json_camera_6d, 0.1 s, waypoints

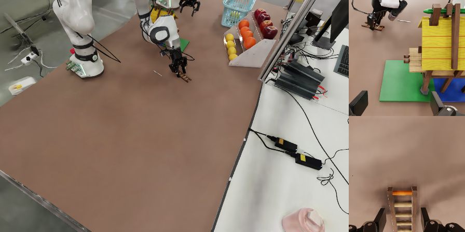R 46 -279 1238, 27 78 56, 71 -55 44, 52. L 87 -745 1372, -35 93 12, -91 -37 19, 89. Camera 862, 6 -57 -82
{"right": {"position": [0.046, -0.279, 1.238], "rotation": [-0.652, -0.284, 0.703, 0.710, -0.553, 0.435], "gripper": 0.052}, "left": {"position": [0.087, -0.745, 1.372], "rotation": [-0.220, 0.041, -0.975, -0.910, -0.368, 0.190], "gripper": 0.089}}

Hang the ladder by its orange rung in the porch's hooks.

{"right": {"position": [0.046, -0.280, 1.238], "rotation": [-0.646, -0.283, 0.709, 0.714, -0.552, 0.431], "gripper": 0.024}, "left": {"position": [0.088, -0.744, 1.373], "rotation": [-0.220, 0.043, -0.974, -0.911, -0.367, 0.190], "gripper": 0.089}}
